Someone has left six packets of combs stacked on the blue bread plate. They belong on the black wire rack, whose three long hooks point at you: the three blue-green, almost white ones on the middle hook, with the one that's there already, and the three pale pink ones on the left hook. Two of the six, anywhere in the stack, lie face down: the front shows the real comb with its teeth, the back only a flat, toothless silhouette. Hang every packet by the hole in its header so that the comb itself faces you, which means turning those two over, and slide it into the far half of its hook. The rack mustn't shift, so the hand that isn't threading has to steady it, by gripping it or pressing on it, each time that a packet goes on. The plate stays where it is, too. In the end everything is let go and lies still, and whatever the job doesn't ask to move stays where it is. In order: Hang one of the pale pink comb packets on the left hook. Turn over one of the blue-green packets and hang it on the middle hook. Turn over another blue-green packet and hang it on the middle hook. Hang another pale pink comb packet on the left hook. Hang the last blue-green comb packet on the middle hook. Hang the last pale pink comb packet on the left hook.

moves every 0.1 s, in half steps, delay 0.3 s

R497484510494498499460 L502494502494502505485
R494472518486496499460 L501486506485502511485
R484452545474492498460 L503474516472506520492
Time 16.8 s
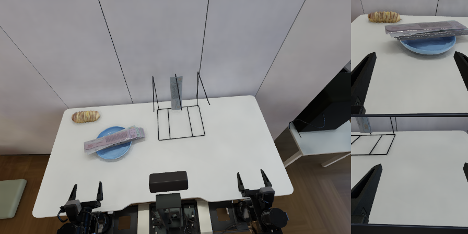C556 R577694310489498599599500511097 L409697298489502599599498512097

R478440566468490497460 L502468524462508527500
R470448596462490495460 L505466541453514532500
R461460609464490495464 L504466552447516536500
R454486620464492493480 L508472569443522535500
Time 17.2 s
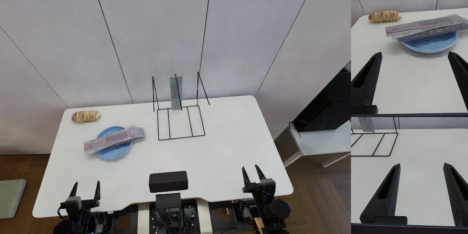C556 R575689313486505599599500514052 L409694299490508599599507510083

R447500622466490493500 L507480581441522535500
R444522620468492493500 L496492592439518535500
R444532618472492494500 L505500601439528535500
R440550609475492492500 L511514611437534535500
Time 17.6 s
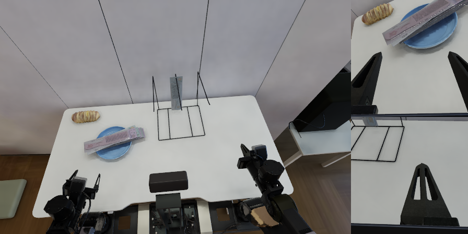C556 R567679336480529593598502520000 L411685307496536593593535490083

R443560605475494492500 L510524617435536533500
R441574597477494492500 L512540621433538532500
R442580593477496492500 L513552626431540530500
R442592585477496492500 L514568622429542528500
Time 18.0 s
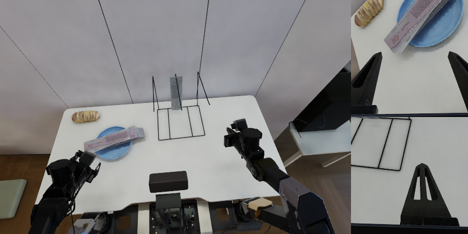C556 R557685358477546586597502525000 L411682322498562579580548464083

R441596579479496492500 L514578620426544526500
R445604574481498492500 L509586605422544519500
R448604570481498492500 L506590595416542517500
R460586563485502493500 L503594577423538511500
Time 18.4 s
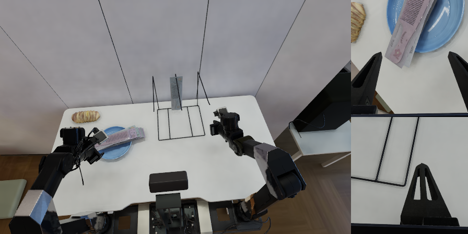C556 R547697374477557579596502527000 L413685336500580560564546438083

R475564556489506493500 L503596562427534508500
R487544535492506495500 L502598550441524505500
R490532519 L502598542455516504500
R496524506 L502582528474506502500
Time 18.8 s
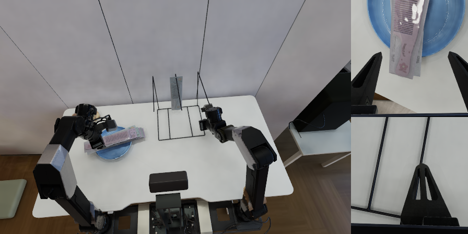C556 R537717389480567571596501527000 L413694349501597525542522412083

R498516502 L503558514486502501500
R500510498 L501532508
R500506496 L501522506
R500504496 L500518502
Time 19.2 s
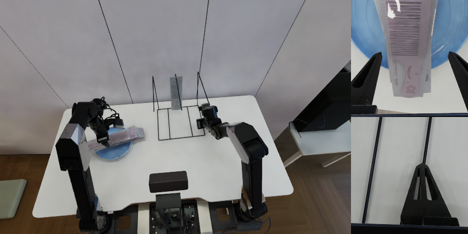C556 R536722393482569570597501525000 L414707355501600502534502406083

R500504496 L500514502
R500504496 L500510500
R500504496 L500508502
R500504498 L500506500
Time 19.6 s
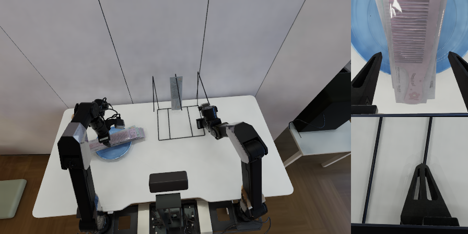C556 R536722394481568571597501525000 L414710356501600502534502406083

L500506500
L500506500
L500506500
L500506500
L500504500
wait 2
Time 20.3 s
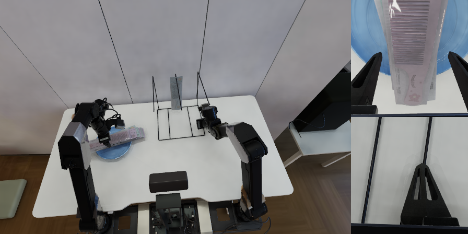C556 R536722394482569570597500525000 L414711356500600501534501406083

hold
R502508500 L500504502
R504518500 L500508502
R504524500 L500510502
R504526498 L500510502
R505532492 L500506502
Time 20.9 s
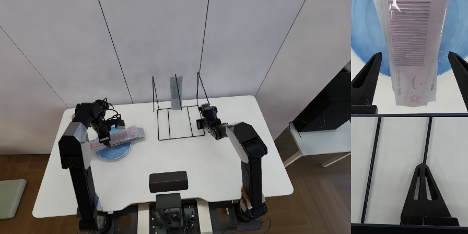C556 R536723394482568571597500525000 L414712357500600501534501406083

R510540483
R513558471
R517576461490500497500
R517574463484500495500
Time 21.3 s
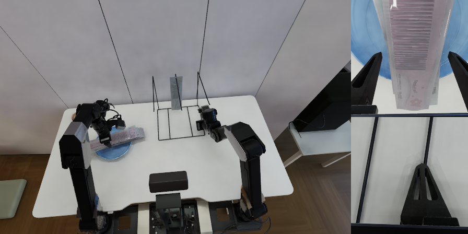C556 R536726394481566573597501525000 L414713357500600501534501406083

R517572463479500492500
R515572463477500490500
R515572465477500490500
R517572465477500490500
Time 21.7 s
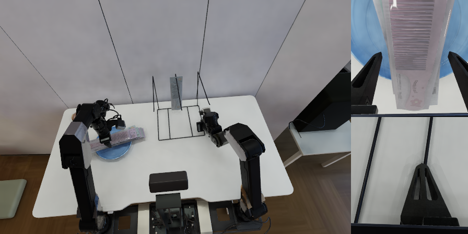C556 R536725394479559578597502525000 L414713357500600501534501406083

R517572465475500490500
R517572465475500490500
R517572465477500490500
R517572465477500490500 L500498500500502500476
R517572465477500490500 L500500500500502500476
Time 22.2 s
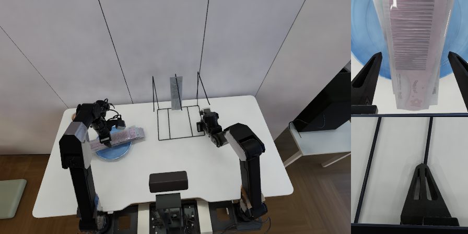C556 R536725394479559578597502525000 L414713357500600501534501406083

R517572463475500490500 L500500500500500500460
R515572463475500490500 L500500500500500500460
R517572465477500490500 L500500500500500500460
R517572465477500490500 L500500500500500500460
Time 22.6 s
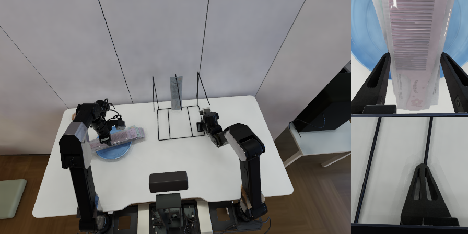C556 R536726394479559578597502525000 L414713357500600501533501406061

R517572465475500490500
R517572465475500490500
R517572465475500490500
R517572465477500490500
R515572465477500490500
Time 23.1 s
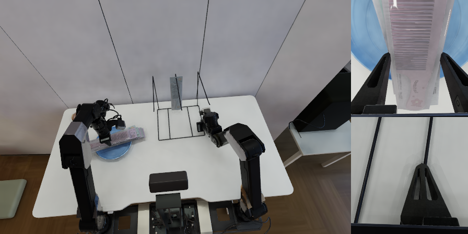C556 R536726394479559578597502525000 L414713357500600501533501406061

R515572463477500490500
R517572465475500490500 L502480498504498498490
R517572465475500490500 L504460498510498499490
R517572465475500490500 L513432491524488498490
R517572465477500490500 L521408488540478497490
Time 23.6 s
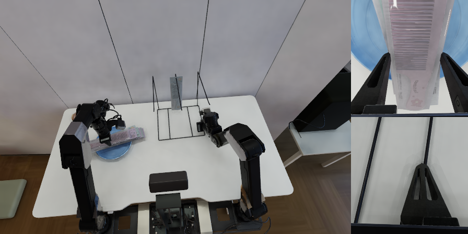C556 R536726394479559578597502525000 L414713357500600501533501406061

R517572465477500490500 L530404476549472492490
R517572463475500490500 L535406469553470489490
R517572465475500490500 L542424474555470489490
R517572465477500490500 L550438482559470489490
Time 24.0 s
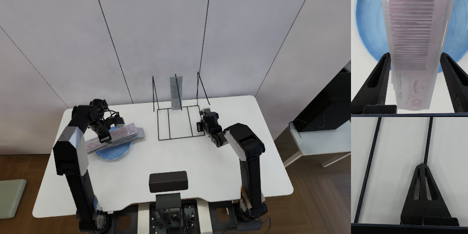C556 R536726394479559578597502525000 L416704356501599516545514412061

R515572463477500490500 L563456489557474487490
R515572463475500490500 L571466494555476487490
R517572465475500490500 L577472495554480481490
R517572465475500490500 L581476491552482476490
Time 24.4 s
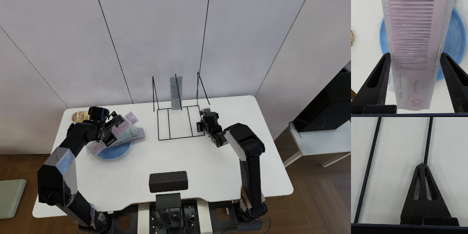C556 R536726394479559578597502525000 L423694355500589545564535431061

R517572465475500490500 L580476483549482472490
R517570465477500490500 L580478477547486468490
R517572465477500490500 L577478470543490462490
R517572465477500490500 L571478464542490459490
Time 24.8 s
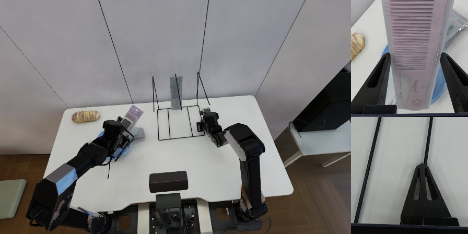C556 R536726394479559578597502525000 L438689356497564577582546465061

R517572463477500490500 L566476461540490457490
R515572465475500490500 L566478459538492457490
R515572463475500490500 L573484466538492459490
R517572465475500490500 L582490475537490461490
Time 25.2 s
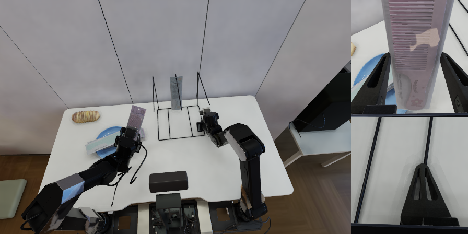C556 R536726394479559578597502525000 L449685352500541591594532486061

R517572465477500490500 L592520500528488478490
R517572465477500490500 L596546522518488496490
R517572465477500490500 L581560535507490507490
R517572465475500490500 L563556538503494506490
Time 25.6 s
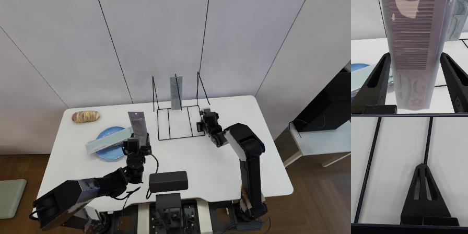C556 R536726394479559578597502525000 L463677346497509600600500503061

R517572463475500490500 L537540533
R517572465477500490500 L520524530
R517572465477500490500 L506512523
R517572463475500490500 L500504518
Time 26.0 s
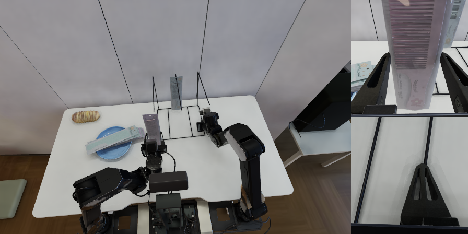C556 R536726394479559578597502525000 L476685351491502600600499509061

R517572465475500490500 L499500512
R517572465475500490500 L499500510
R517572465477500490500 L497498506
R515570465477500490500 L497496506
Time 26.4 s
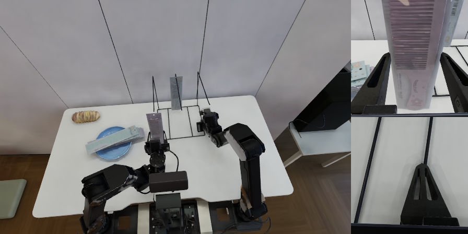C556 R536726394479559578597502525000 L478687354491502600600500509061

R515572463477500490500 L498494504
R517572465475500490500 L498496504
R517572465475500490500 L500496504
R517572465475500490500 L500496502
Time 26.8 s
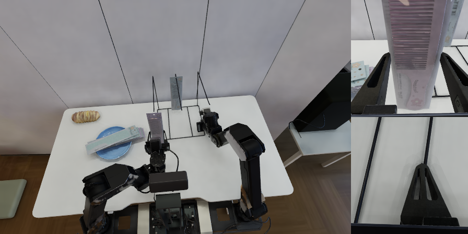C556 R536726394479559578597502525000 L478688355491502600600500509061

R517572465477500490500
R517572465477500490500
R517572465477500490500
R515572463475500490500 L499500510
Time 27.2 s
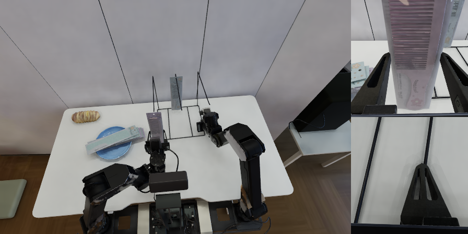C556 R536726394479559578597502525000 L477687355491502600600500509061

R517572463475500490500 L498502518
R517572465475500490500 L496504520
R517572465475500490500 L499506516
R517572465477500490500 L499506514
R517572465477500490500 L499508516
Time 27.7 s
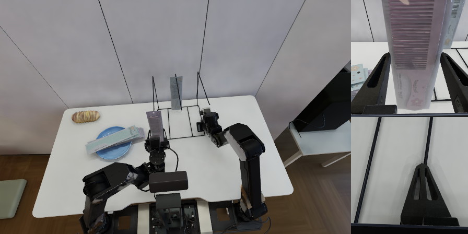C556 R536726394479559578597502525000 L477687357491502600600500509061

R515572465477500490500 L499508516
R515572463475500490500 L499510516
R517572463475500490500 L499510510
R517572465475500490500 L497508506
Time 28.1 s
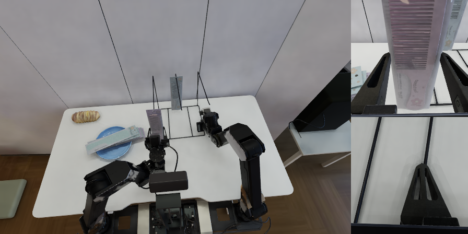C556 R536725394479559578597502525000 L477687360491502600600499509061

R517570465477500490500 L500506502
R517572463477500490500
R517572463475500490500
R517572465475500490500
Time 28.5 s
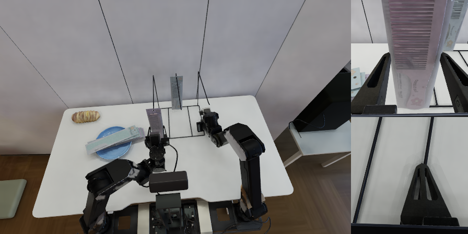C556 R536726394479559578597502525000 L477688361491501600600499509061

R517572465475500490500
R517572463475500490500
R515572463475500490500
R517572465477500490500
